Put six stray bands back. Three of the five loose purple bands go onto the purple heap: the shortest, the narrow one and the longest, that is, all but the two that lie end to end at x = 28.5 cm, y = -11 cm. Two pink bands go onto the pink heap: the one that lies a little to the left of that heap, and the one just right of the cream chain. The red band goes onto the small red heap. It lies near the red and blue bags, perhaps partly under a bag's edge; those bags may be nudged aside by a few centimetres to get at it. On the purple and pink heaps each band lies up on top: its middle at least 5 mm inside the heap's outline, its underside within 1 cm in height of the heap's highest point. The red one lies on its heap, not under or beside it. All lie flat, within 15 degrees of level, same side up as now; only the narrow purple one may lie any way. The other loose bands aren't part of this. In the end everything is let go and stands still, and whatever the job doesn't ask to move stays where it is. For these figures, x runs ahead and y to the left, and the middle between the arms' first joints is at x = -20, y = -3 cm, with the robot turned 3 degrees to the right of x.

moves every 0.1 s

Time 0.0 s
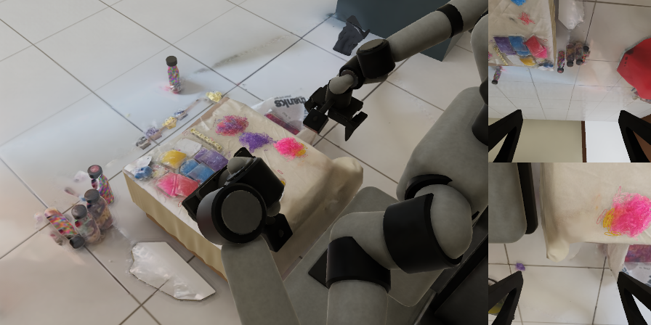C551 R553701438501600500423501564089e628614447 L487650352457583537437502423089e527647267

R495502498500491500495
R489505496500481500495
R478510492500473500495
R470513490500469500495
R460517485500464500495e466512507
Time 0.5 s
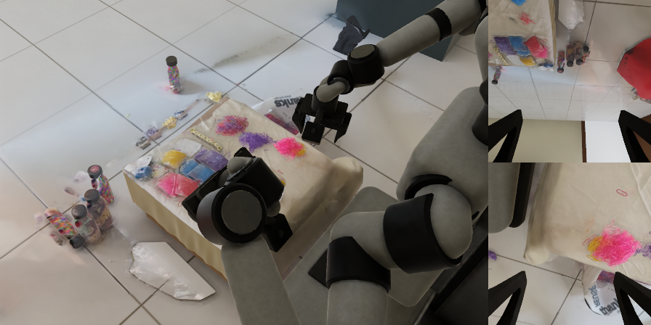C551 R543706435501600500404501529081e621616448 L487650352457583537437502423090e527647267

R454520483500462500495e459516507
R450521482500461501495
R451523481499461501495
R466524487499464500495
R483525490499466500495
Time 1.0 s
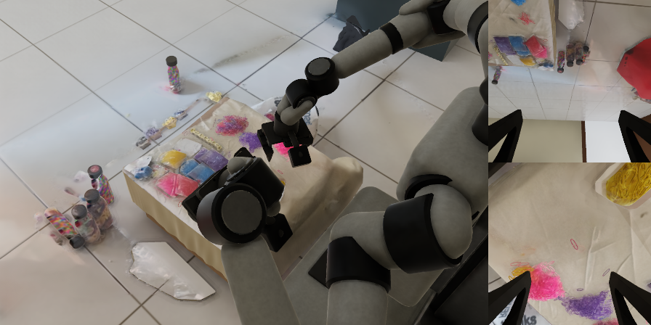C551 R524716429500600500405500469073e603625450 L487650352457583537437502423090e527647267

R494520495500471500495
R496514498500477501495
R496507497499487501495
R496505498499496501495
R497503499499499501495
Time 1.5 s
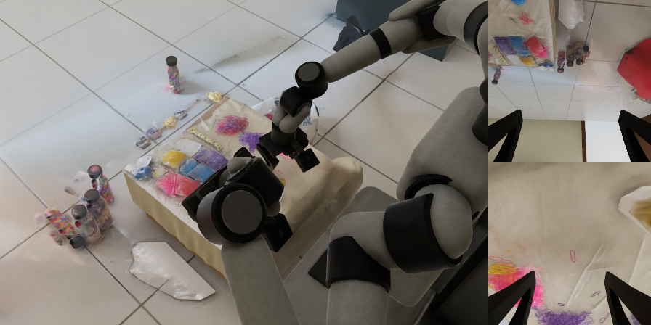C551 R523723428501600501419502441064e598628449 L487650352457583537437502423090e527647267

R498502498499499501495
R498500499500499501495
R498500499500499501495
R499500499500499501495
R499500498500500501495
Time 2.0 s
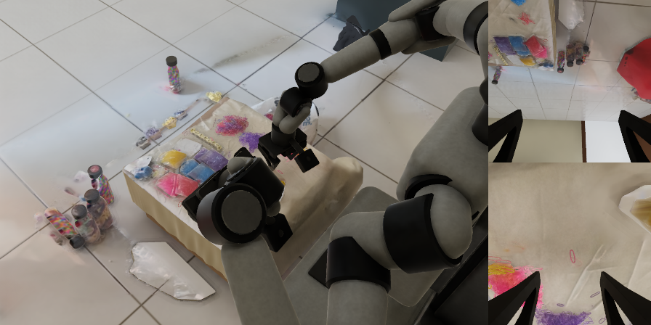C551 R523723428501600501420501441055e598629449 L487650352457583537437502423090e527647267

R499500499499500500495
R500500500500500500495
R500500499500500500495
R500500499500500500495
R501501500500500500495
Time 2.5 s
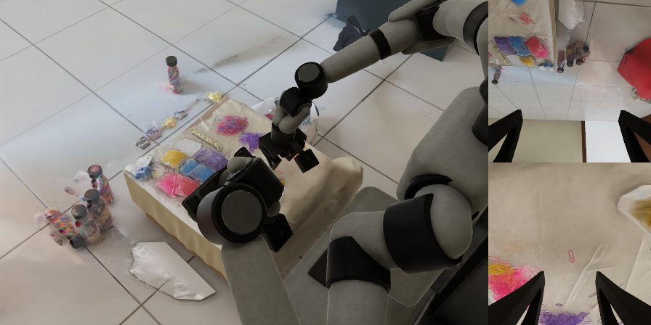C551 R523723428501600501420501441046e598629449 L487650352457583537437502423090e527647267

R501501500500500500495
R500500500500500500495
R500500501500500500495
R500500500500500500495
R500500500500500500495
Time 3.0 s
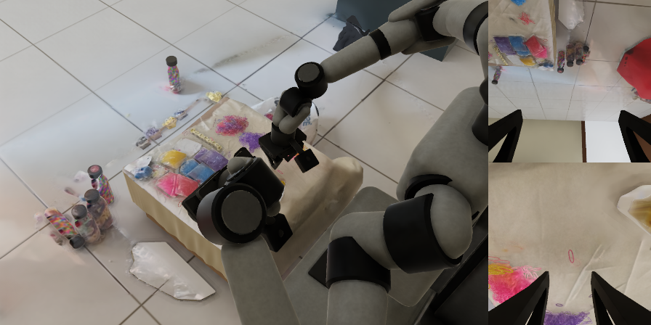C551 R523723428500600501420501441039e598629449 L487650352457583537437502423090e527647267

R500500500500500500495
R500500500500500500495
R500500500500500500495
R500500500500500500495
R500500500500500500495
